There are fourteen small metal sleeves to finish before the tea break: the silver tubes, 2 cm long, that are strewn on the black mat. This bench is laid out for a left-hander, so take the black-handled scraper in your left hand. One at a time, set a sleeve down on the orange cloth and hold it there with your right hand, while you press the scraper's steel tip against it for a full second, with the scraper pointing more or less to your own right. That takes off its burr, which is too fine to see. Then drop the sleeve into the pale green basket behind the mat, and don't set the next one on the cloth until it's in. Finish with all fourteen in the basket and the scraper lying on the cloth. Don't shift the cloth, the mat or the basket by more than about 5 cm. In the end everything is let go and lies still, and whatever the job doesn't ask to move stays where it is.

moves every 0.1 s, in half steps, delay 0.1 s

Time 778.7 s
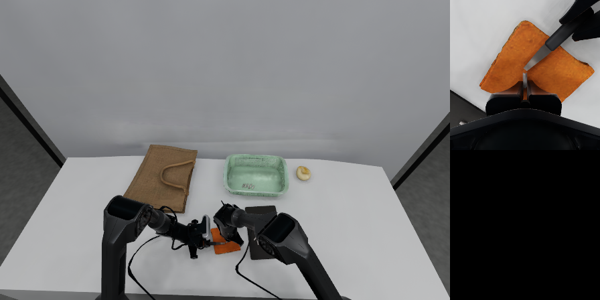C547 R500745349505600503428502569004 L479741343559581504494499600013

L502476506504500492490
L502476506504500492490
L504480504502500494490
L506486498
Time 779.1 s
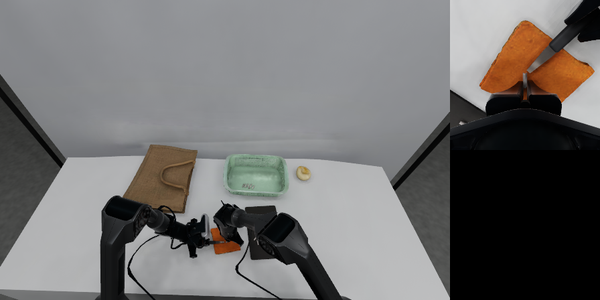C547 R499745349505600503428502569004 L478739344560580506493498600013

L506492496
L504496496
hold
hold
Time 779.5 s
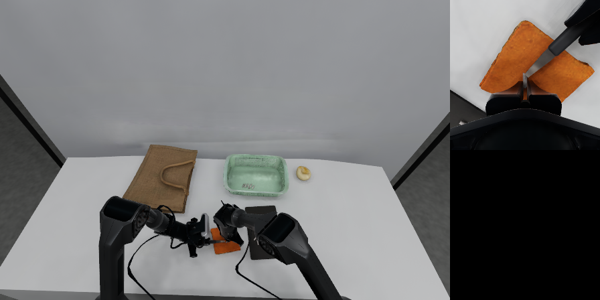C547 R499745349505600503428502569004 L479738344561579505494498600013

hold
hold
L504502502
L508502504502502500490
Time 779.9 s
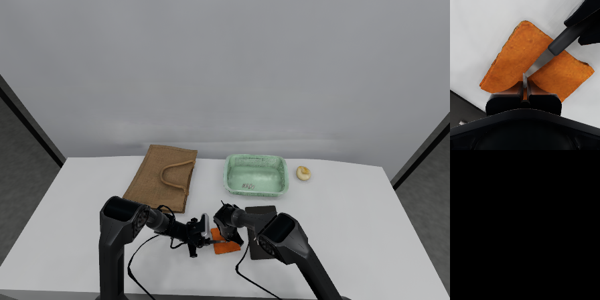C547 R499745349505600503428502569004 L479738344561579505494498600013

L512508505
L516516507500504500490
L516518509
L512516509
L510510506
L508508506
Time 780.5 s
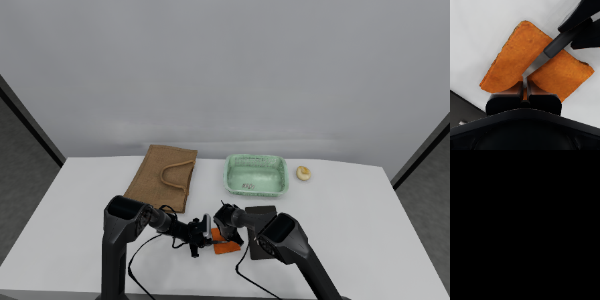C547 R499745349505600503428502569004 L480740344561579504495499600013

L508504506
L506504506
L506504506
L506504506
L506504506
L504502504
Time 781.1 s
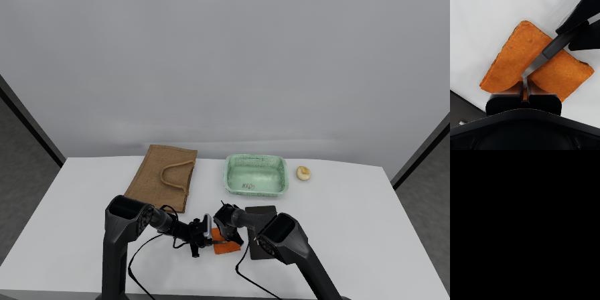C547 R499745349505600503428502569004 L481741344561579504496498600013

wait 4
L498500502
hold
hold
L498506500
L498510500498500500490
L498514500
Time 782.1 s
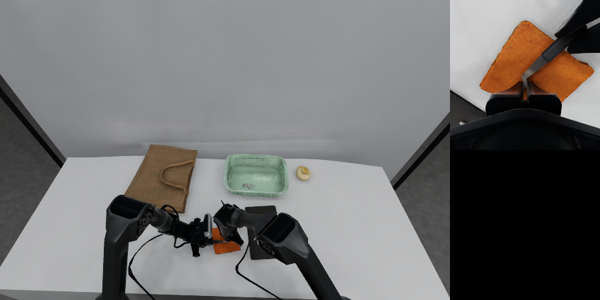C547 R499745349505600503428502569004 L481741345561579504496498600013

L500514502496500500490
L498510502
L496510500
L492508500
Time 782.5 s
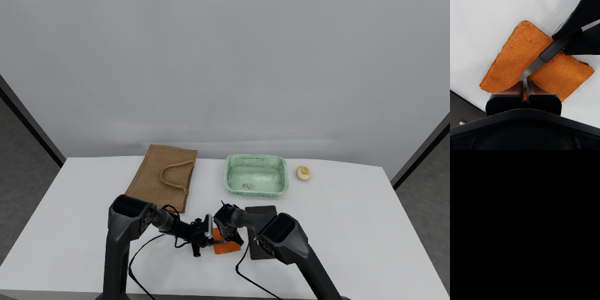C547 R500745349505600503428502569004 L482742345562578503497499600013

L492508498
L492508498
L492508498
L492508498
L494508498
L494508498
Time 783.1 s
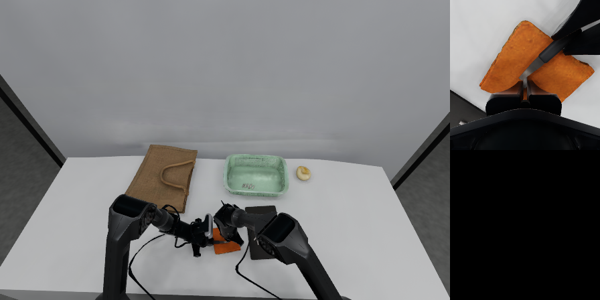C547 R500745349505600503428502569004 L482742345562578503496500600013

L496506498
L496506498
L496506498
L496506500
L496504500
L496504498
L498502498
L498502498
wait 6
R500494500 L494482498504498500490
R500488500 L490464498506496500490
R508474508 L486464497506496500490
R521464517 L486466497504496498490
R543448556502492500498 L492476498
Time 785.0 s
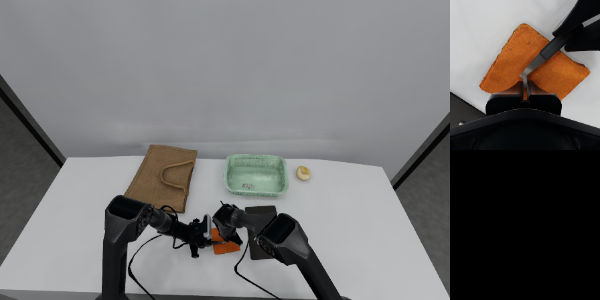C547 R498743349503600503428500569004 L480740344560580504495498600012

R564436591504482498498 L496482500
R580424630512466497498 L498488496
R583420646518454499498 L506484498500500492490
R583430648522440497498 L516476501502502490490
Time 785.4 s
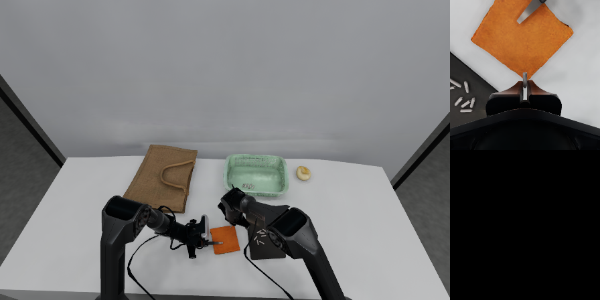C547 R505733364500600508420495560004 L477741343557582505494498600013

R581436650524432493498 L516476503502502490490
R583450654526430491498 L518478501502502490490
R585468652526430489498 L514480503502500492490
R582508638519440487498 L510486504502500494490
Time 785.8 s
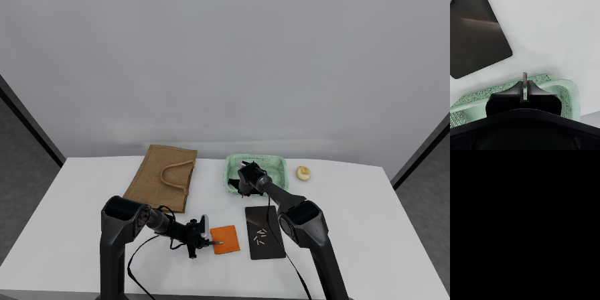C547 R517720392495597524404489526004 L478740343559580505494499600013

R576538625515448487498 L506492504
R558570589510462490498 L502496502
R543590560506472492498
R525584531502484494498
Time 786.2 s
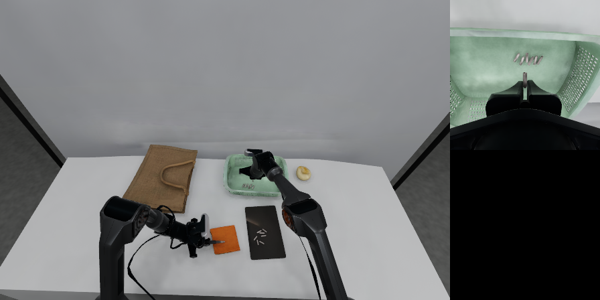C547 R528725412492594532400492499004 L479738343561579505494498600013

R515566517502492498498
R509536512
R509516512
R508508510
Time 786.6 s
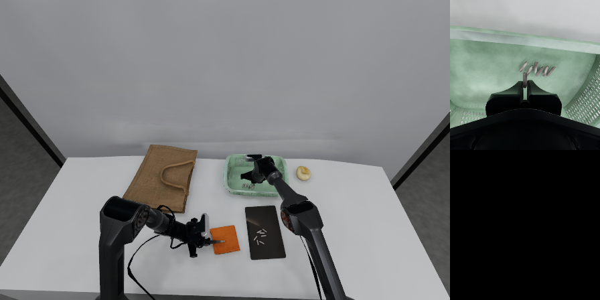C547 R529735413492595532400493494004 L479738344561579505494498600013

R510506508
R510508506
R510510506
R510510504
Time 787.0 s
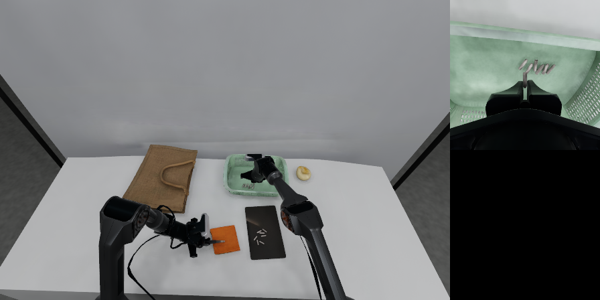C547 R529735414491594532400493493004 L479738344561579505494498600013

R506506502
hold
hold
hold
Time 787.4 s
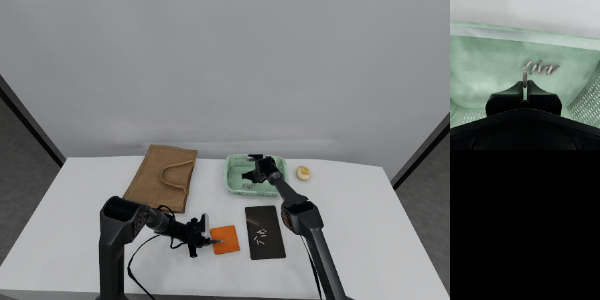C547 R530736414491594532400493494004 L479738344561579505494498600013

R500500500500500500514
R500500500498500500513
R500500500498500500508
hold
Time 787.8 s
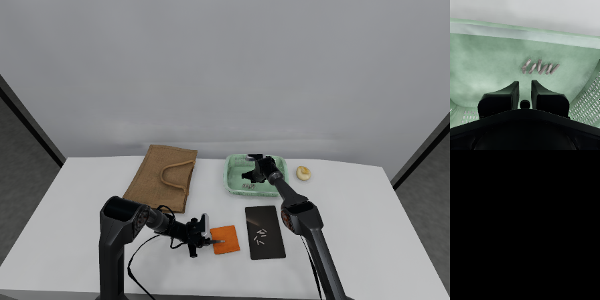C547 R530735415491594533400493493015 L479738344561579505494498600013

R502502494
R502504494
R502484494
R502466492
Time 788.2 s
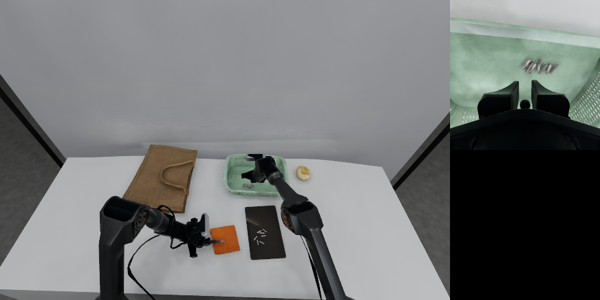C547 R530735415491594532400493494015 L479738344561579505494498600013

R501436468496488494500
R500410448493478488500
R498422406489458482500
R494448370485446479500
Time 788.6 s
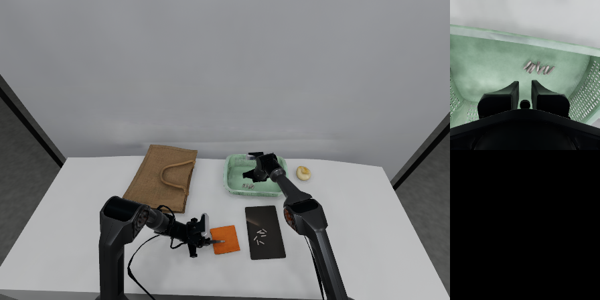C547 R531727409493596528401496487015 L479738344561579505494498600013

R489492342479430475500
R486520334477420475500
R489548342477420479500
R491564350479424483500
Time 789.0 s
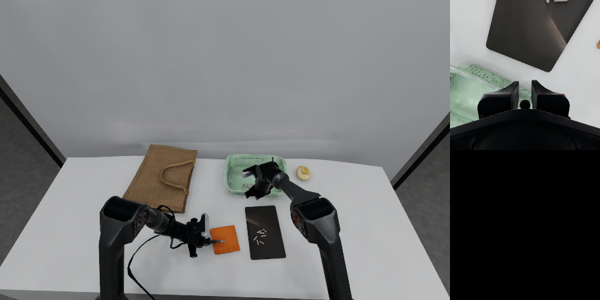C547 R531725382497599511413503451015 L479738344561579505494498600013

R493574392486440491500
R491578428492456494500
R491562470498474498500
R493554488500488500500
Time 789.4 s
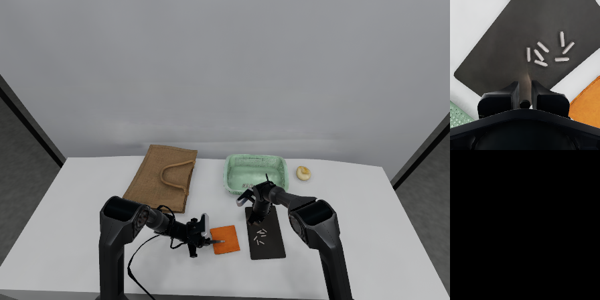C547 R531736364501600500433501426015 L479738344561579505494498600013

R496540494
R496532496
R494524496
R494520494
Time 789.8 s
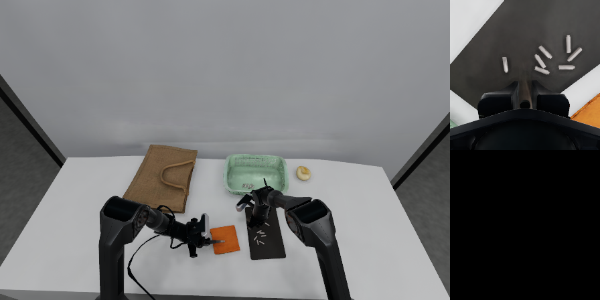C547 R531742364501600500435501424015 L479738344561579505494498600013

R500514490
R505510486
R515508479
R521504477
